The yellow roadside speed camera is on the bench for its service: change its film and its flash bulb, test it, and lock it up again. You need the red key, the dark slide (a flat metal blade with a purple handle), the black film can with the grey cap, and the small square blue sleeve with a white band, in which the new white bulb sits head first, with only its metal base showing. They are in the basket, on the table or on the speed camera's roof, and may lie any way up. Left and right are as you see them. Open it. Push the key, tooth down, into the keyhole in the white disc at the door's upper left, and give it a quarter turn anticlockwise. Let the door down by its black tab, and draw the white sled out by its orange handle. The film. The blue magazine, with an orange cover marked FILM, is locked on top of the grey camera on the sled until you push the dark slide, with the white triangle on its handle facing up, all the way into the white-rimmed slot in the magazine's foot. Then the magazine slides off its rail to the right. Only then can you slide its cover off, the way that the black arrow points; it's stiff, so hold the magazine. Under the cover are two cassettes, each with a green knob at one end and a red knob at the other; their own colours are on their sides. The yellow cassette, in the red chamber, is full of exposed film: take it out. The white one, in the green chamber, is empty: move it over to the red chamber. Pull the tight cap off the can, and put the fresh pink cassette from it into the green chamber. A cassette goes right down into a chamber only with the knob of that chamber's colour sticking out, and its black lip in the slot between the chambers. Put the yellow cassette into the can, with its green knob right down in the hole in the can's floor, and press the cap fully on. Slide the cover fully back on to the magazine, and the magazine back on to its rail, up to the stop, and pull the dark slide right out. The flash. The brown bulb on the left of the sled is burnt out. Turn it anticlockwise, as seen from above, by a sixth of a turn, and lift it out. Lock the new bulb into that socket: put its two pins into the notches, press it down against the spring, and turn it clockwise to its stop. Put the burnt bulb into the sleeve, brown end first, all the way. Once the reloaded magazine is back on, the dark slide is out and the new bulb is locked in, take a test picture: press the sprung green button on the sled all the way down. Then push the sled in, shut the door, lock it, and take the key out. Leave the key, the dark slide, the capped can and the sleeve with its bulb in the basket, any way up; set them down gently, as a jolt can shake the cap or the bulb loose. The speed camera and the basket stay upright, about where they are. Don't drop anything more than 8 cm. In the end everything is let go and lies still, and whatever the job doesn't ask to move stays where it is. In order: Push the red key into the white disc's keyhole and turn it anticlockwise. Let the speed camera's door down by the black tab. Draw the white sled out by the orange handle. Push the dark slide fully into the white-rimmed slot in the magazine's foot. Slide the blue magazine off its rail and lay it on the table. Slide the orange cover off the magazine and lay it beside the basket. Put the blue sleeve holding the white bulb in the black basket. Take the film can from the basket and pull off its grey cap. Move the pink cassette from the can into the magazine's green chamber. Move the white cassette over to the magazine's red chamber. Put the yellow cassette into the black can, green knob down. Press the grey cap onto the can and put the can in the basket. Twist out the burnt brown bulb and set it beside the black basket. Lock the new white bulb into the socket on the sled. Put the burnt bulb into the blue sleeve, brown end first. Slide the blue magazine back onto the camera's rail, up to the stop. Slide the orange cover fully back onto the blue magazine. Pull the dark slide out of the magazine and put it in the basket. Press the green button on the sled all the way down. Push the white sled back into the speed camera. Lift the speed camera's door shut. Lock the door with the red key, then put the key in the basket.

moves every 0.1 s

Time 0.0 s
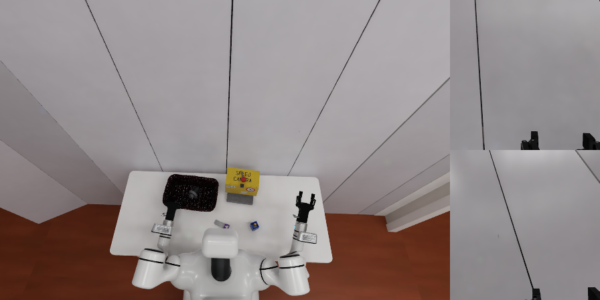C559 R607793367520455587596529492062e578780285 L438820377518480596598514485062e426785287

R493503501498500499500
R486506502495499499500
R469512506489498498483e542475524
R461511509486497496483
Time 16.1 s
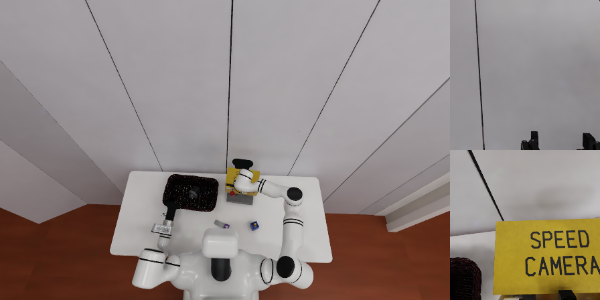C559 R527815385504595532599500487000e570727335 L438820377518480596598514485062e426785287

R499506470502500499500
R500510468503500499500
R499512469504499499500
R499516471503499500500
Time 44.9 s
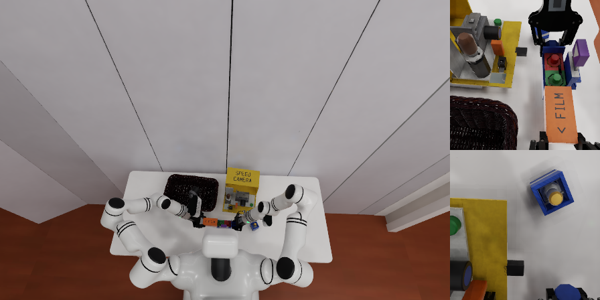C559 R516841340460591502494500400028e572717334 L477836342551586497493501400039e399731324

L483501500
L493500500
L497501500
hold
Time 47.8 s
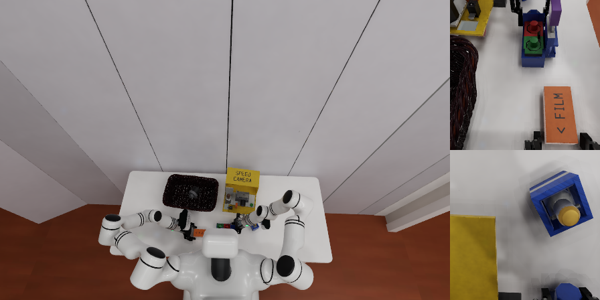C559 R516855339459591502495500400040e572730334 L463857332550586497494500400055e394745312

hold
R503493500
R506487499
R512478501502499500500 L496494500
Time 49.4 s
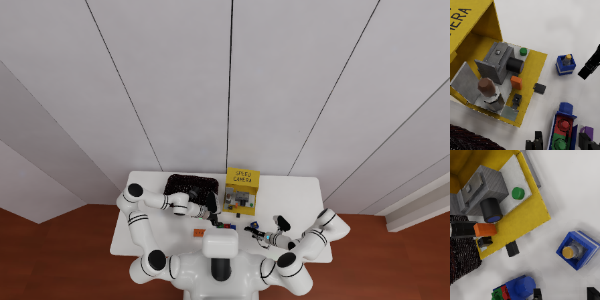C559 R538845331447576537568564465060e604735314 L501827344548587510521500402052e418723335

R516502492528480493500 L551517492500494501500
R517504490527481492500 L553526489500493500500
R515507491527481492500 L553530483499493500500
R515509492528481490500 L554528483499493500500
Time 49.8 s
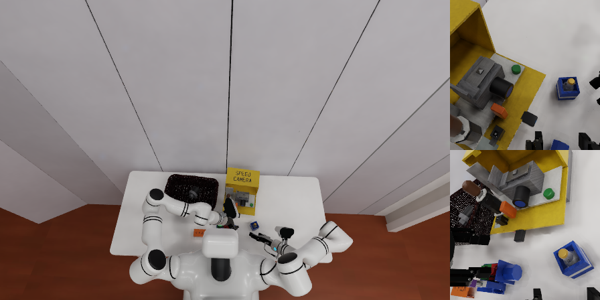C559 R545847329444567549580559509060e607743306 L519835342546587516532500405052e432740338

R514510490527482489500 L545523485499495499500
R514510490527483489500 L538518486500497499500
R513509491527484488500 L524513492
R512509490526486488500 L517508492500499500500
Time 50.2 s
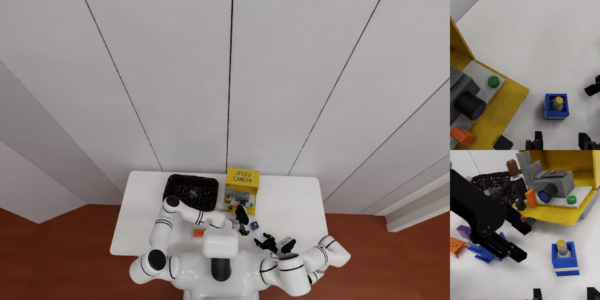C559 R552850326443556559581529551060e607755295 L533842338546587519538500407052e447752334

R509508492522489490500 L508503497
R507507492517491491500 L504501498
R503504495512495494500
R502503496507497497500 Le502495502
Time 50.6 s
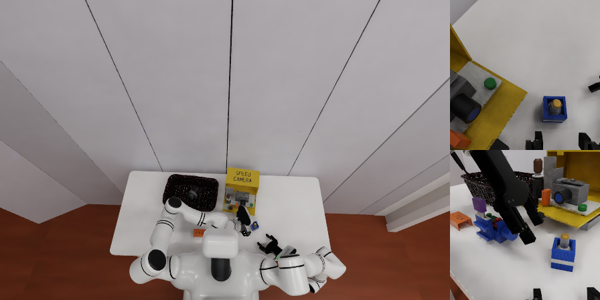C559 R556853324442548566575501566060e604763285 L535843337545587519539500408052e449753333

R499501498503499499500 Le502495502
hold
hold
hold
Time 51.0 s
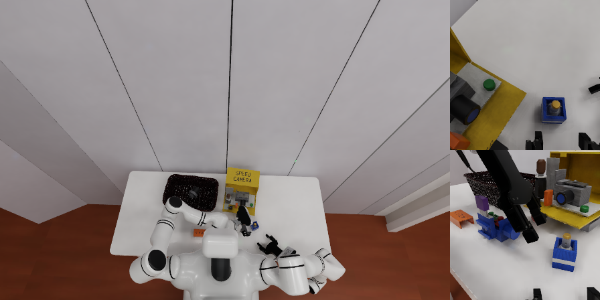C559 R556853323442547566575499566060e603764284 L535843337546587519539500408052e450752333

hold
L509507505
L520512511
L527516508
L529518505499501498500
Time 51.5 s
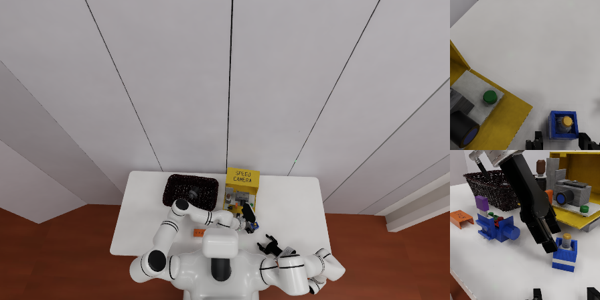C559 R556853323442547566575499566060e603764284 L541847341545587520539501408052e456753332

L521518501
L500500500500500500500
L500500500500500500500
L502502505
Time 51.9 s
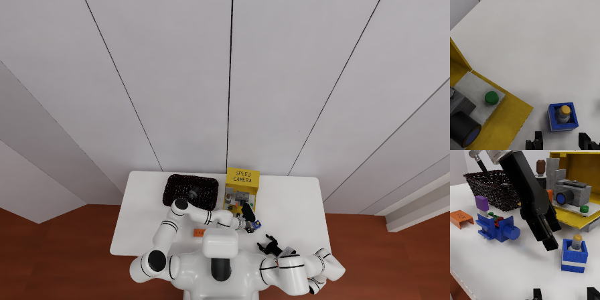C559 R556853323442547566575499566060e603764284 L541847342545587520540501408052e455753332

L502500501
L502500497
L502500498
L502499498
L502500498
L501500499
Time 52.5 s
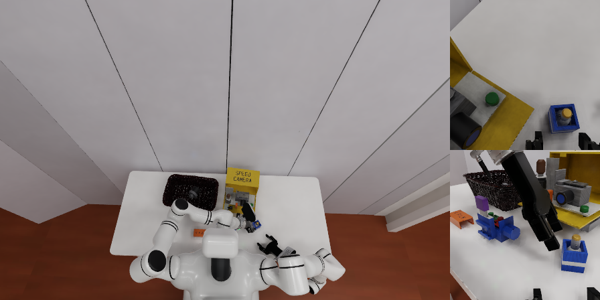C559 R556853323442547566575499566060e603764284 L541847342545587521540501409052e456753332

hold
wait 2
L502499500500499500500
L505499499500498500500
L506500498500497500500
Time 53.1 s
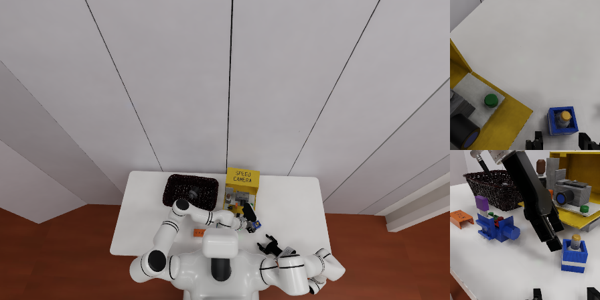C559 R556853323442547566575499566060e603764284 L542847342545587521542500409052e456753332

L506500497500497501500
L505500498
L506500498500498500500
L505501498499497500500e510494500
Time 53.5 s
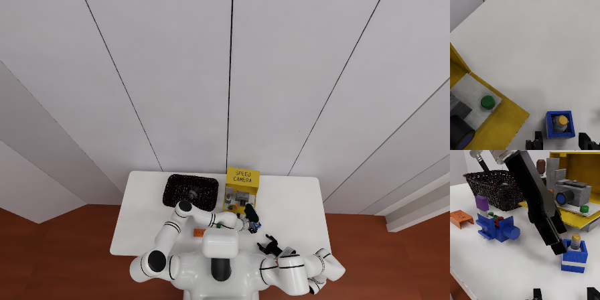C559 R556853323442547566575499566060e603764284 L545847342544587523546501411052e460754330

L506500498500497500500e512493500
L507499498500497500500
L504500498
L503502499
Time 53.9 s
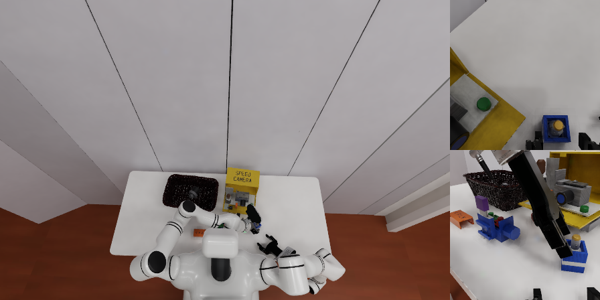C559 R556853323442547566575499566060e603764284 L546847341543587524548501412052e463752330

L503504501
L504504499e509496499
L504505499e509495499
L504504501
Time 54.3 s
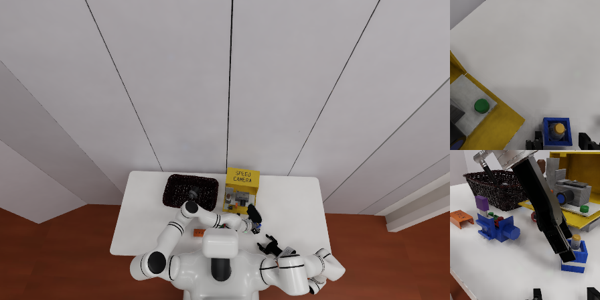C559 R556853323442547566575499566060e603764284 L548849342543587524549501413052e466751329

L503505500
L503506499
L503506500
L502506500
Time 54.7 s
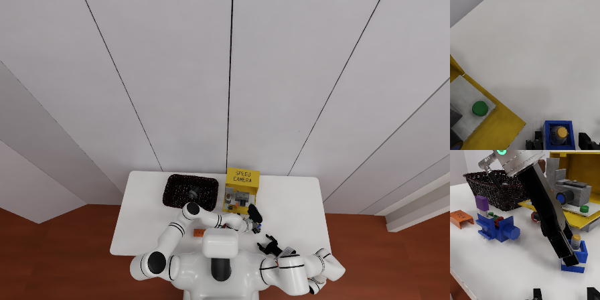C559 R556853323442547566575499566060e603764284 L549851342543587524549501413052e467752328

L502506499e508497498
L503506499e509496498
L504504501
L502503499
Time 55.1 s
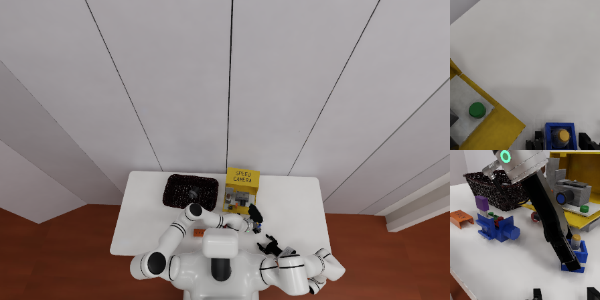C559 R556853323442547566575499566060e603764284 L550852343543587524549501413052e469751328

L501501498
hold
hold
hold
L500501499500499500460
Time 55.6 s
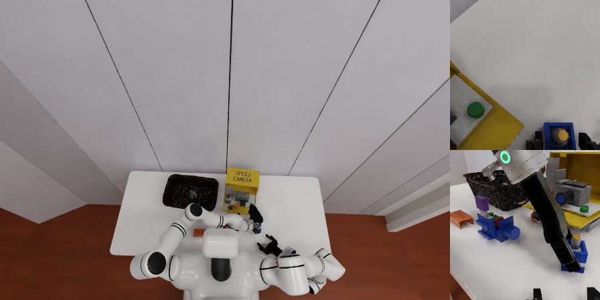C559 R556853323442547566575499566060e603764284 L550853343543587524548500412052e470752327

L500500500500499500460
L500500500500500500462
L500500500500500500466
L500500500500500500466
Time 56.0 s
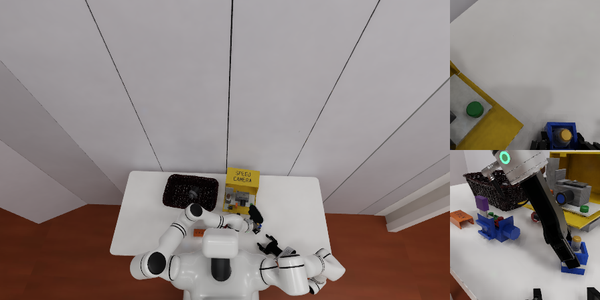C559 R556853323442547566575499566060e603764284 L550853342543587524549500413036e470752327

L500500501500500500466
hold
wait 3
L499493500
L499487500
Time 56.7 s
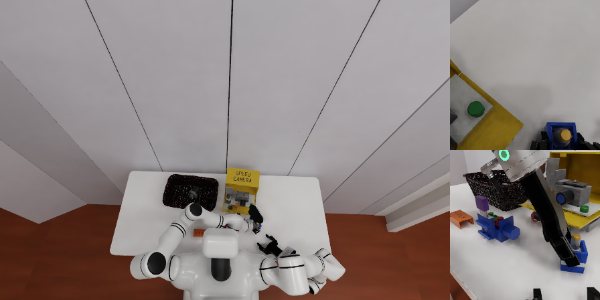C559 R556853323442547566575499566060e603764284 L550851342543587524549500413036e469750328

L500479501
L500475502
L493464499500498500490
L485455496500496501490
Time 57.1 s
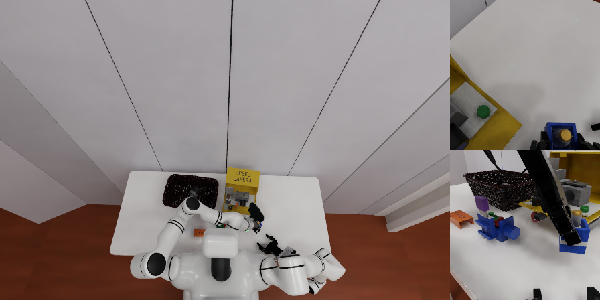C559 R556853323442547566575499566060e603764284 L548839340542588524550499414036e467743332

L476452499501494501490e485462516
L470453502501492501490e482461514
L461464512501490501490
L455476521501487501490
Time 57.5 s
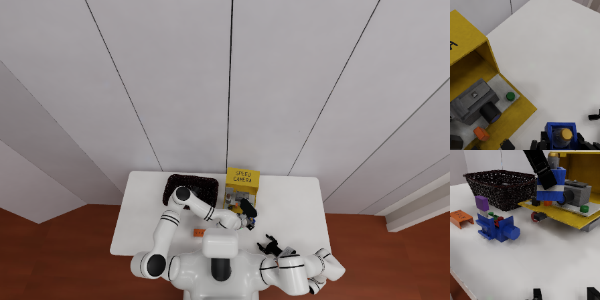C559 R556853323442547566575499566060e603764284 L535823341538588529561499421036e458730338

L446489528500485501490
L444495531500484501490
L440498533500482501490
L442497531501483500490
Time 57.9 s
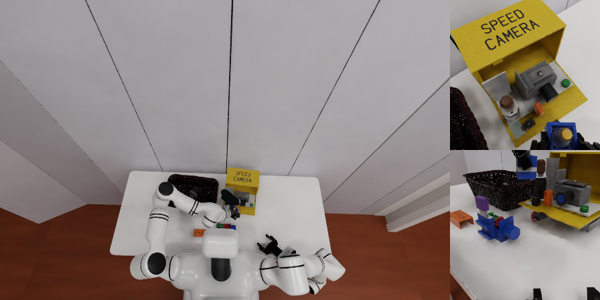C559 R556853323442547566575499566060e603764284 L516820352531589535576500435036e444728340

L441498531501483500490
L441498531501483500490
L442498531502483500490
L443498530502483499490
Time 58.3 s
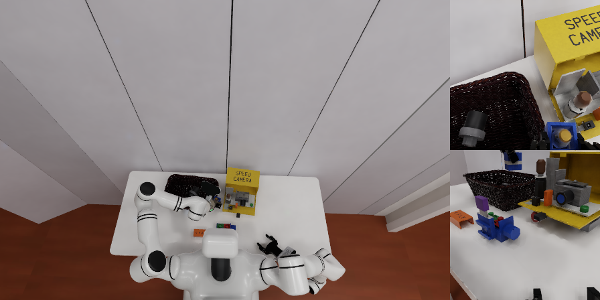C559 R556853323442547566575499566060e603764284 L493820366521588543589500455036e428726339

L450504525501485499490
L457510522501488499490
L473522515501492499490
L483531511501495500490
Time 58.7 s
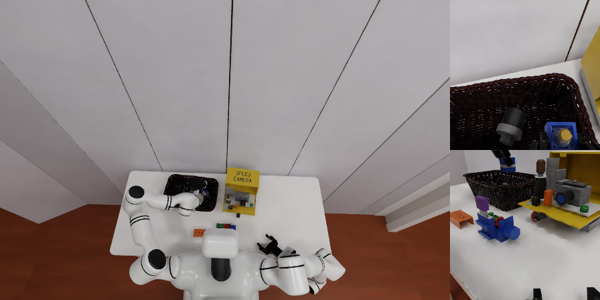C559 R556853323442547566575499566060e603764284 L475825377514586548596500472036e417729335

L496539504
L501542502
L503540499
L503536499
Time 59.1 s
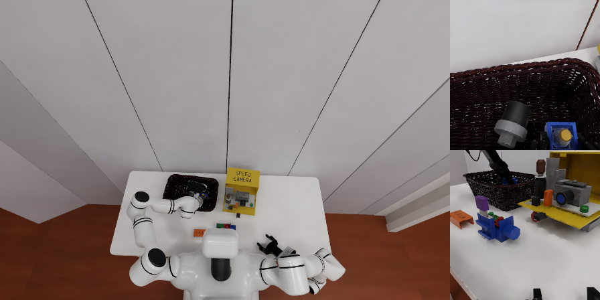C559 R556853323442547566575499566060e603764284 L474841379513586549596501473036e419740334

L504529498
L503525497
L503516497
L502509497
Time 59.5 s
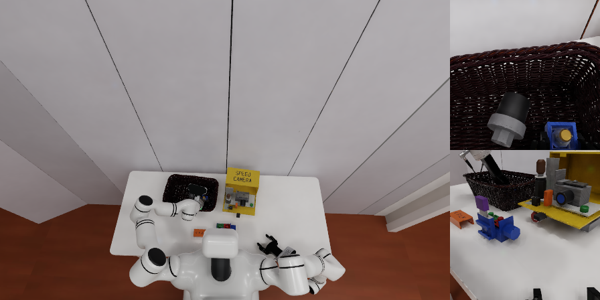C559 R556853323442547566575499566060e603764284 L474849379513587548596500473036e420747332

L503503498
L501502498
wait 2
L501502499
L501503499
L500502499
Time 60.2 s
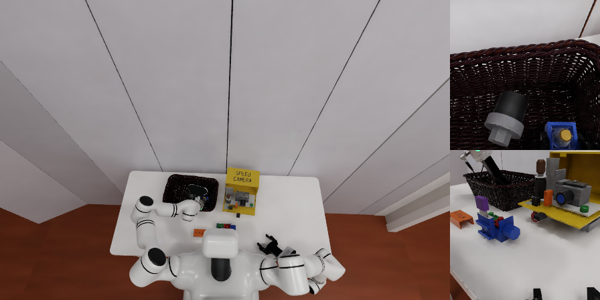C559 R556853323442547566575499566060e603764284 L475850378514586548596500472036e421748332

hold
L500501499500500500514
L500501499500500500513
L500501499500500500510
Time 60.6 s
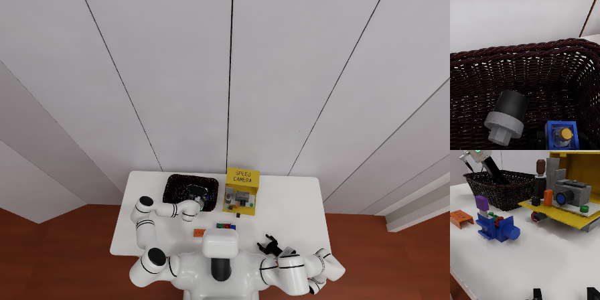C559 R556853323442547566575499566060e603764284 L475850378514586548596500472046e420748332

hold
hold
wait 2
L500493500
L500486500
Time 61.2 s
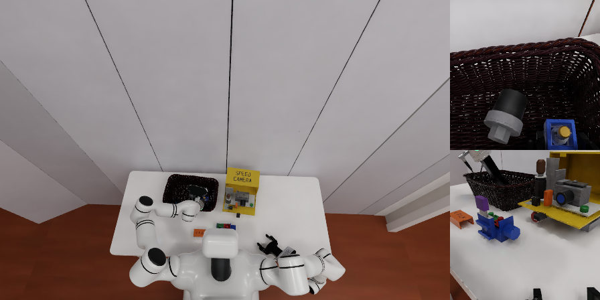C559 R556853323442547566575499566060e603764284 L475849378514587548596500472047e420747332

L499477503
L498472503
L496470502499497497500
L493471500497494494500
